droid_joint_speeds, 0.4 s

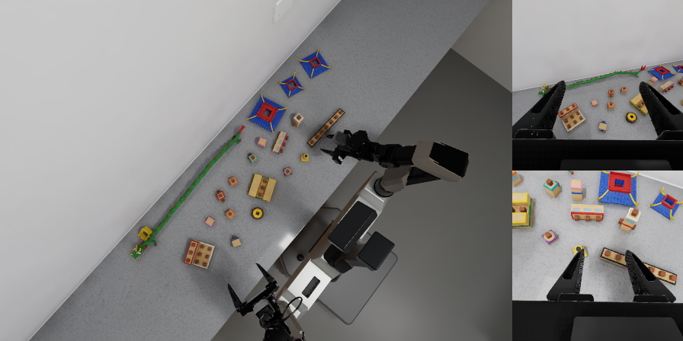R joints 15 74 -20 -25 -4 -5, 294 -266 159, 77 21 -60, 29 -96 4, 56. L joints -11 40 -43 4 -4 0, 215 286 379, 97 -22 -11, -22 -97 -5, 99. Camera 294 142 1303, 11 -12 -99, -75 -67 0

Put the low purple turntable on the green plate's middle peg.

[0.42, 0.84, -0.76, 0.58, 0.13, -0.23, 0.44, 0.00, 0.00, 0.00, 0.00, 0.00, 0.00, 0.00]
